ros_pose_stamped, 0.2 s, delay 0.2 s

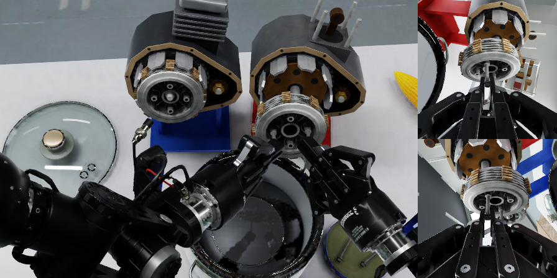R 419 -71 266, 84 54 -8, -32 37 -87, 10. L 416 -20 259, 69 -64 -35, 34 -15 93, 10. Camera 96 67 902, 46 1 -89, 3 -100 0
right_pose: {position: {x: 0.4191, y: -0.0710, z: 0.2658}, orientation: {x: -0.539, y: 0.500, z: -0.165, w: 0.658}}
right_gripper: {position: 0.0103}
left_pose: {position: {x: 0.4162, y: -0.0196, z: 0.2589}, orientation: {x: 0.733, y: 0.373, z: 0.196, w: 0.534}}
left_gripper: {position: 0.0099}

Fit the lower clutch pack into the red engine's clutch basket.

right_pose: {position: {x: 0.4268, y: -0.0794, z: 0.2700}, orientation: {x: -0.522, y: 0.484, z: -0.199, w: 0.674}}
right_gripper: {position: 0.0000}
left_pose: {position: {x: 0.4278, y: -0.0267, z: 0.2624}, orientation: {x: 0.728, y: 0.340, z: 0.215, w: 0.555}}
left_gripper: {position: 0.0000}
